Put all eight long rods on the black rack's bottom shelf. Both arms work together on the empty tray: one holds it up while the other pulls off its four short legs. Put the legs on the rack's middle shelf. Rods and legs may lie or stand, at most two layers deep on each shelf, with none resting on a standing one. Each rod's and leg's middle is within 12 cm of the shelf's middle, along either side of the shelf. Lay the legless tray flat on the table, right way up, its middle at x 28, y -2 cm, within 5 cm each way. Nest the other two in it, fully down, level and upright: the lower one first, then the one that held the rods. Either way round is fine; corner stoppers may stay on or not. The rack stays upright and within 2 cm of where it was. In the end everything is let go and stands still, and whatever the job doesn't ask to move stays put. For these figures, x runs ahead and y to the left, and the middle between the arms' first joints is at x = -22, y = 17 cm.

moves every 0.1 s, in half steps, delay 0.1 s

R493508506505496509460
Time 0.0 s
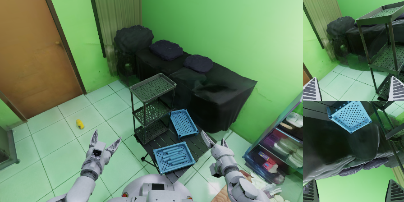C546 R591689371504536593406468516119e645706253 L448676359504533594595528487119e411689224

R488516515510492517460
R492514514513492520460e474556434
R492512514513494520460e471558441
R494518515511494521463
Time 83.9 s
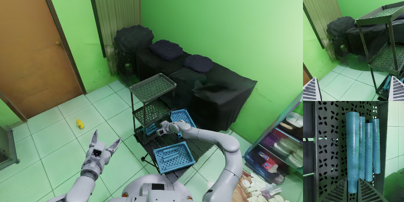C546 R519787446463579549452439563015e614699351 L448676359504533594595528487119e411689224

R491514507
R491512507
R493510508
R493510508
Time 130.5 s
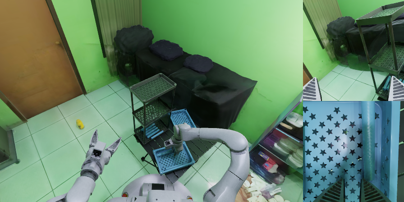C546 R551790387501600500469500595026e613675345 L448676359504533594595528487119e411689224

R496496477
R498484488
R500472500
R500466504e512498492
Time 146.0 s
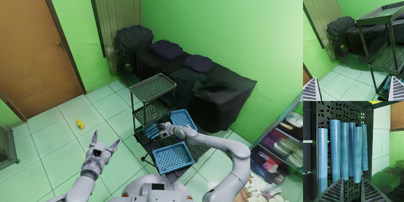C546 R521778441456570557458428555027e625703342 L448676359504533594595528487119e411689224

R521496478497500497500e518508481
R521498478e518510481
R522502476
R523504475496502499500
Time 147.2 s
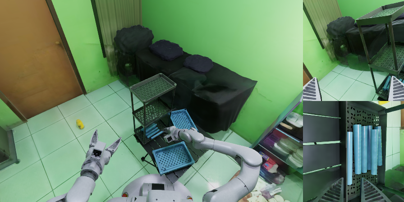C546 R532776427461576552455435562027e633701333 L448676359504533594595528487119e411689224

R518506475493504497500
R517506474491504494500
R517504474491504494500
R517502474491504494500
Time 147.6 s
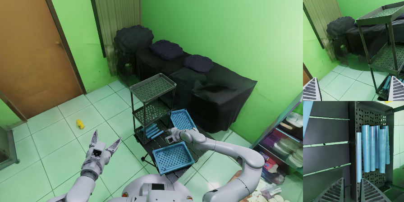C546 R535776422465580549455440566027e634701332 L448676359504533594595528487119e411689224

R517502474491504494500
R518502475491504496500e504504495
R517502474493504497500e504506495
R517508472491504496500
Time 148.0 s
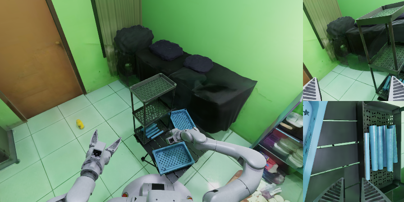C546 R539776417469584545455445571027e634700332 L448676359504533594595528487119e411689224

R515506474491504494500
R514500480493504495500
R513498477493502495500
R514498475493502495500
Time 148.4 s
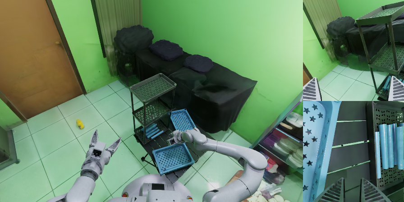C546 R541777413472587541456451575027e634699331 L448676359504533594595528487119e411689224

R516498476493504495500
R516500476491504496500
R516500476491504496500
R518498477493504495500e500504500
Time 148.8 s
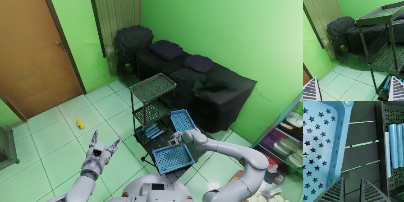C546 R545777407476591535456458579027e635698331 L448676359504533594595528487119e411689224

R516498481493504495500e500506500
R516508476491504496500
R517506474491504496500
R517502474491504494500
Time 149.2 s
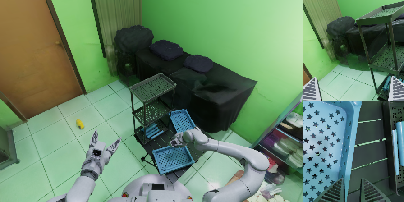C546 R548777403479593531457463582027e635698331 L448676359504533594595528487119e411689224

R516500476493504495500
R514500475493502495500
R515500474491502494500
R517502474491504494500
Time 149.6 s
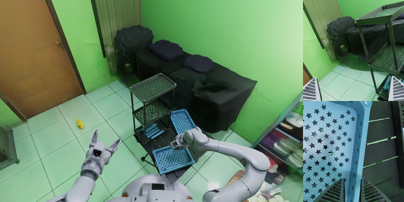C546 R551777397483595527458469585027e635696331 L448676359504533594595528487119e411689224

R515502478491504496500
R514504475491504496500
R516504476491504494500e499478497
R517504472491504494500e499474497
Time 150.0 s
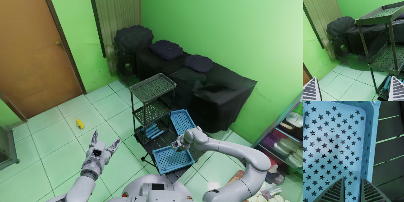C546 R554778391487597519460477589027e634694331 L448676359504533594595528487119e411689224

R516494481495502496500
R516496481493504495500
R517502474491504494500
R517504474491504494500
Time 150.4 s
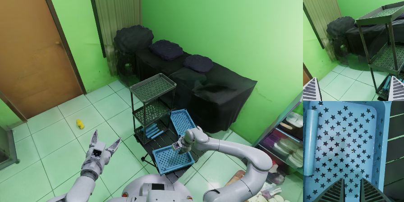C546 R557777387491598515461482590027e634691330 L448676359504533594595528487119e411689224

R517504474491504494500e497472497
R513504477493502495500e497468497
R512492492497502497500
R509496488495502496500
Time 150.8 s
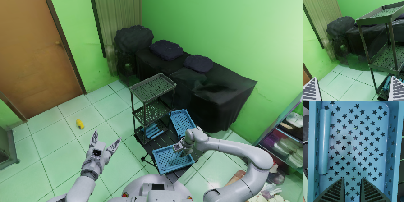C546 R560777382494599511463488592027e634687330 L448676359504533594595528487119e411689224

R510502485494502498500
R512502485494502498500e498476495
R510502487e496470494
R504494500499500497500
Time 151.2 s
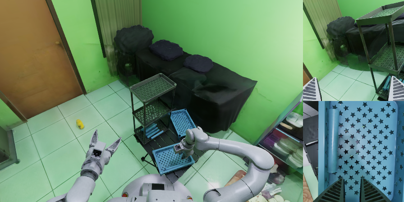C546 R562778378496600506465493593027e634685329 L448676359504533594595528487119e411689224

R504498495
R506502491497500497500
R506502490e494478498
R506502490496500499500e495474496
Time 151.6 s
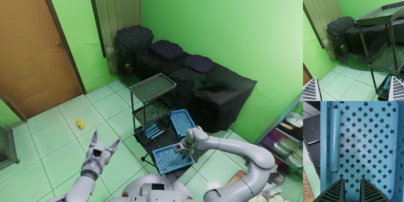C546 R563777377497600505465494594027e633682329 L448676359504533594595528487119e411689224

R503496499
R503498499498500499500
R504502495
R505502493e494478500
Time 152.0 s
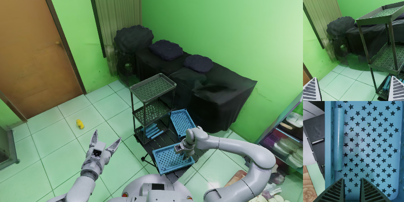C546 R564777376498600504465496594027e632679328 L448676359504533594595528487119e411689224

R505502493497500497500e492474499
R502496501
R501500498
R504500495498502499500
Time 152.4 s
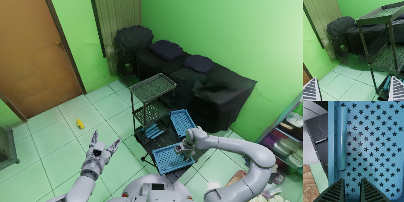C546 R565777375499600502466498594027e631675328 L448676359504533594595528487119e411689224

R505500493e495480496
R505500493e493476495
R501496503
hold
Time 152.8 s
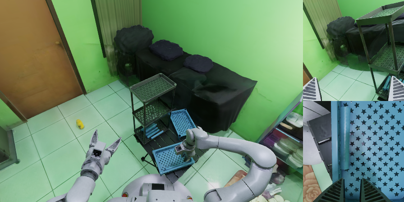C546 R566777373500600501467499594027e631673327 L448676359504533594595528487119e411689224

hold
hold
hold
hold
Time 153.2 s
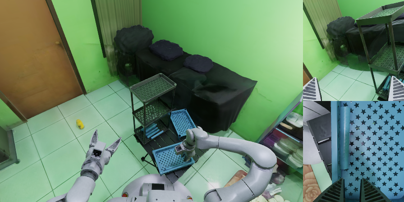C546 R566777373500600501467499594027e631673327 L448676359504533594595528487119e411689224

hold
R500514500
R501524503
R501532498
R501534498
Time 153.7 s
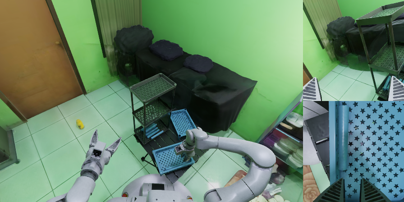C546 R565780374499600502467498594027e631674328 L448676359504533594595528487119e411689224

R503536497
R505532498
R505530498
R505530498
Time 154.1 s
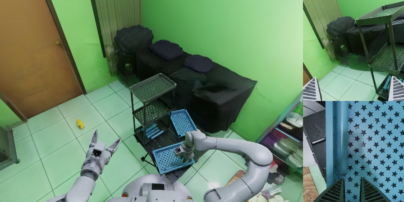C546 R565786374499600501466498594027e631676329 L448676359504533594595528487119e411689224

R501526496
R498520495
R488512493
R477504489
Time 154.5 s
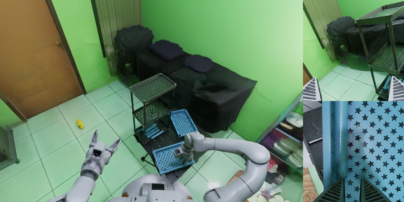C546 R564789374499600501467498594027e630678331 L448676359504533594595528487119e411689224

R482504491
R483504489
R477502489
R482504491
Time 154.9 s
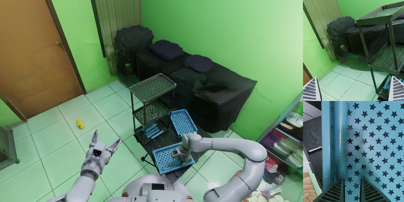C546 R559789372499600501467498594027e627677334 L448676359504533594595528487119e411689224

R486504492
R483502493
R485502500
R489504506e486512518
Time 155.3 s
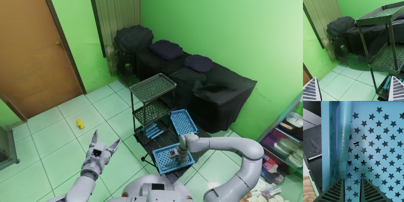C546 R556789371499600501466498594027e625677337 L448676359504533594595528487119e411689224

R488502515e486514520
R487504516
R486504520
R486502520
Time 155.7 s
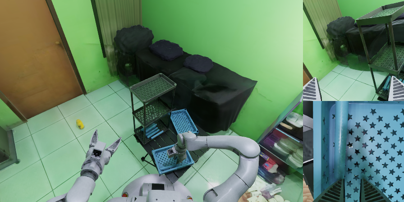C546 R554789374499600501467498594027e623678340 L448676359504533594595528487119e411689224

R484502518
R481502516
R490492509
R499480502
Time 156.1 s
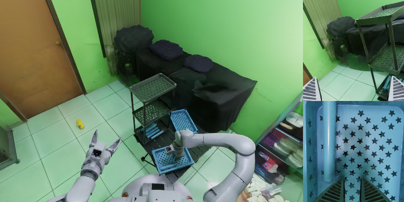C546 R551789378500600501467499594027e619678342 L448676359504533594595528487119e411689224

R502470501
R500466504
R499470497500496500500e505496493
R498474488500492500500e507496492
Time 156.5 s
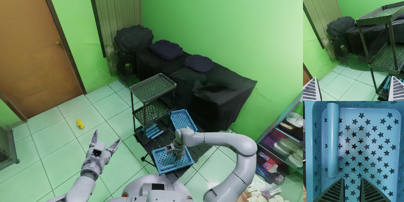C546 R551784378500600501466499594027e620676341 L448676359504533594595528487119e411689224

R500486485500492500500
R500492489500494500500
R501494492500494500500
R503496493
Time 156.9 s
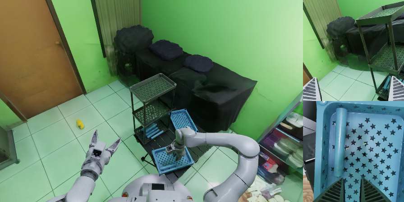C546 R551782375500600500462500592027e621675340 L448676359504533594595528487119e411689224

R503498493500496500500
R503498493
R503498493500496500500
R503498493500494500500
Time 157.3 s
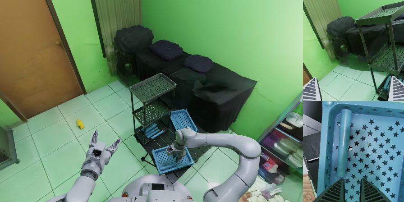C546 R551781374500600500460500592027e622675339 L448676359504533594595528487119e411689224

R503498493
R503498493
R503498493500496500500e501486492
R503498493e501484492
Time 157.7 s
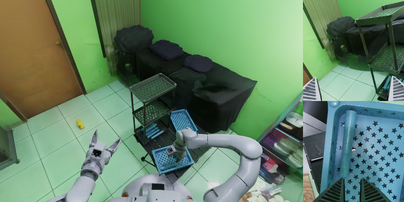C546 R552781372500600500458500591027e622675338 L448676359504533594595528487119e411689224

R500496496502496501500
R501498492503496499500
R500498494500496500500
hold
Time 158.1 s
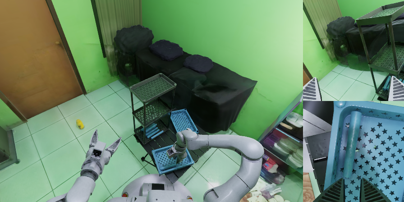C546 R552781371500600500455500589027e623673337 L448676359504533594595528487119e411689224

hold
hold
hold
hold
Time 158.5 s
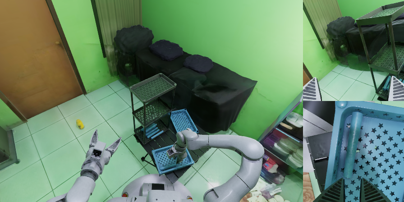C546 R552781371500600500455500589027e623673337 L448676359504533594595528487119e411689224

hold
R510500506500512500500
R518502514500524500500
R518512514501524498500
R512522509501518498500
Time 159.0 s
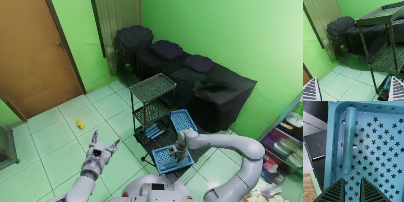C546 R554781373500600500463499593027e623673337 L448676359504533594595528487119e411689224

R504528501500508500500
R501530498
R500530496
R501528496
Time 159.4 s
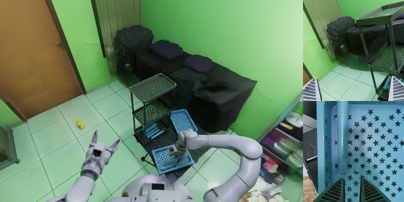C546 R555785374499600501468499595027e623676338 L448676359504533594595528487119e411689224

R500524496
R496520494e495522513
R492512499e492518514
R488506502
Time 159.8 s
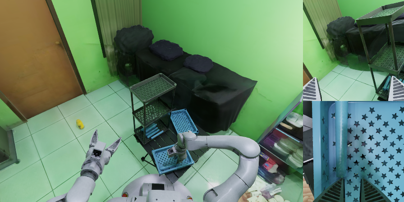C546 R554789374500600501468499595027e623678340 L448676359504533594595528487119e411689224

R485502511
R482502512
R480504512
R479504511
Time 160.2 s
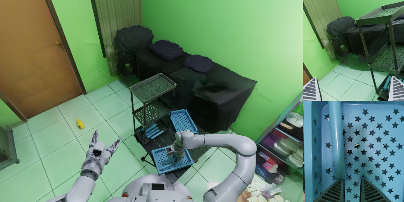C546 R551789377500600501468499595027e620679342 L448676359504533594595528487119e411689224

R490492505
R499480497
R500472500
R497468503
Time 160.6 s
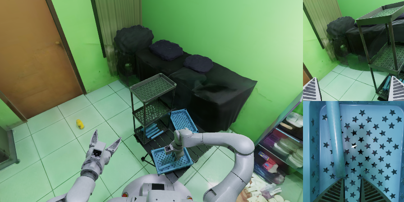C546 R550787378500600500468500595027e618679343 L448676359504533594595528487119e411689224

R496470494500496500500e507496492
R497474486500492500500e511496489
R502488484500494500500
R501494487502494501500
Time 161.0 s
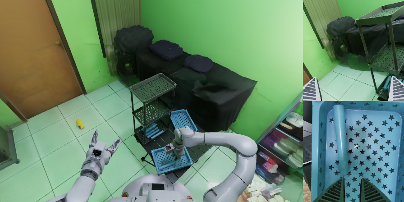C546 R550782376500600500465500594027e620677342 L448676359504533594595528487119e411689224

R500496489
R500498489500496500500
R501498492500494500500
R501498492
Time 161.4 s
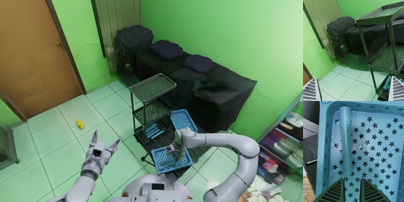C546 R550781374500600501463499593027e621676341 L448676359504533594595528487119e411689224

R499498491499496502500
R502500490
R502500490500496500500e500488494
R501498492e498484495
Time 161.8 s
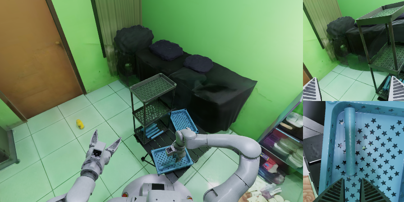C546 R551781373500600500460499592027e622676339 L448676359504533594595528487119e411689224

R497496492500494500500
R497498490
R500500489500496500500
R502500490500496500500
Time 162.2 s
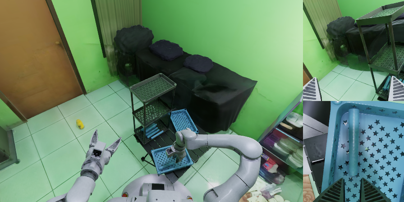C546 R551781372500600500458499591027e622674338 L448676359504533594595528487119e411689224

R500498494
R500498496
hold
hold
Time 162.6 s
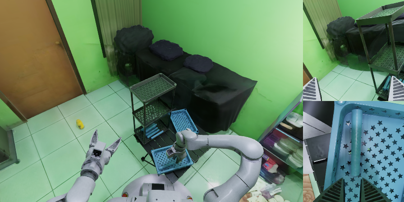C546 R551781371500600501457499590027e622674338 L448676359504533594595528487119e411689224

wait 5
R488500497
R477500498500502500500
R475508499
R479516498499504497500
R488524497
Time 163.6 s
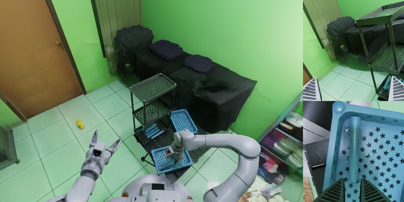C546 R547781370500600501457499590027e619674341 L448676359504533594595528487119e411689224

R496530500
R498532499
R501532498
R503534497e503530508
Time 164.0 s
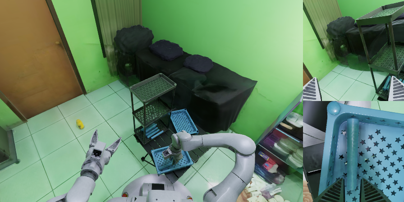C546 R545786370500600501458499591027e617677343 L448676359504533594595528487119e411689224

R504534500e505532509
R501522498
R500510500
R499502502502502501482
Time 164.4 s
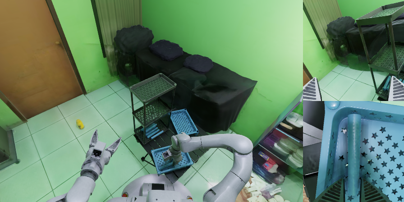C546 R546790370500600500458500591027e617680345 L448676359504533594595528487119e411689224

R499502502502502501482
R500502500500502500492
R500502500500500500493
R500490500500500500493
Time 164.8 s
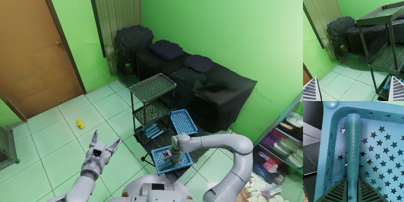C546 R546790370500600501458499591016e618680344 L448676359504533594595528487119e411689224

R500478500500500500494
R497472501
R496470500
R496470499
